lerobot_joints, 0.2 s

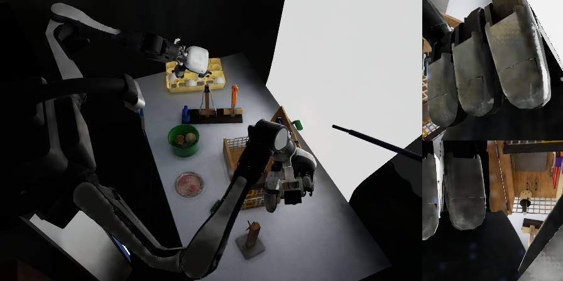R joints 25 -62 69 -22 -87 -79, 427 -314 283, -49 -31 -81, -81 -17 56, 89, tips 28 131 69, 32 14 79, 22 72 5, 35 72 -11, 51 70 -24. L joints 14 -26 43 37 21 49, 402 350 183, -14 -8 -99, 95 -29 -11, 55, tips 34 -112 75, 37 -32 76, 19 -71 12, 34 -70 -2, 41 -78 -26. Camera 122 -570 1023, 22 56 -80, 93 -37 0
{"right_j1.pos": 24.9, "right_j2.pos": -62.0, "right_j3.pos": 68.5, "right_j4.pos": -22.2, "right_j5.pos": -87.0, "right_j6.pos": -79.1, "right_grip.pos": 94, "right_thumb_x.pos": 28.3, "right_thumb_y.pos": 131.4, "right_thumb_z.pos": 69.4, "right_index_x.pos": 31.6, "right_index_y.pos": 14.3, "right_index_z.pos": 78.8, "right_middle_x.pos": 21.9, "right_middle_y.pos": 72.1, "right_middle_z.pos": 4.6, "right_ring_x.pos": 34.9, "right_ring_y.pos": 72.2, "right_ring_z.pos": -10.7, "right_little_x.pos": 50.6, "right_little_y.pos": 69.8, "right_little_z.pos": -23.6, "left_j1.pos": 14.0, "left_j2.pos": -25.5, "left_j3.pos": 43.4, "left_j4.pos": 37.2, "left_j5.pos": 21.2, "left_j6.pos": 48.7, "left_grip.pos": 58, "left_thumb_x.pos": 34.4, "left_thumb_y.pos": -112.5, "left_thumb_z.pos": 74.5, "left_index_x.pos": 36.6, "left_index_y.pos": -31.8, "left_index_z.pos": 76.5, "left_middle_x.pos": 19.4, "left_middle_y.pos": -70.6, "left_middle_z.pos": 11.9, "left_ring_x.pos": 34.3, "left_ring_y.pos": -70.2, "left_ring_z.pos": -2.3, "left_little_x.pos": 41.0, "left_little_y.pos": -78.1, "left_little_z.pos": -26.3}

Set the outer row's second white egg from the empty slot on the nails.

{"right_j1.pos": 24.9, "right_j2.pos": -62.0, "right_j3.pos": 68.5, "right_j4.pos": -22.2, "right_j5.pos": -87.0, "right_j6.pos": -79.1, "right_grip.pos": 99, "right_thumb_x.pos": 28.3, "right_thumb_y.pos": 131.2, "right_thumb_z.pos": 69.4, "right_index_x.pos": 31.7, "right_index_y.pos": 14.7, "right_index_z.pos": 78.8, "right_middle_x.pos": 21.9, "right_middle_y.pos": 72.1, "right_middle_z.pos": 4.7, "right_ring_x.pos": 34.9, "right_ring_y.pos": 72.1, "right_ring_z.pos": -10.8, "right_little_x.pos": 50.6, "right_little_y.pos": 69.8, "right_little_z.pos": -23.6, "left_j1.pos": 25.5, "left_j2.pos": -27.2, "left_j3.pos": 51.9, "left_j4.pos": 26.6, "left_j5.pos": 9.4, "left_j6.pos": 53.5, "left_grip.pos": 65, "left_thumb_x.pos": 34.4, "left_thumb_y.pos": -112.4, "left_thumb_z.pos": 74.5, "left_index_x.pos": 36.6, "left_index_y.pos": -32.6, "left_index_z.pos": 76.3, "left_middle_x.pos": 19.4, "left_middle_y.pos": -70.6, "left_middle_z.pos": 11.9, "left_ring_x.pos": 34.3, "left_ring_y.pos": -70.2, "left_ring_z.pos": -2.3, "left_little_x.pos": 41.0, "left_little_y.pos": -78.1, "left_little_z.pos": -26.3}
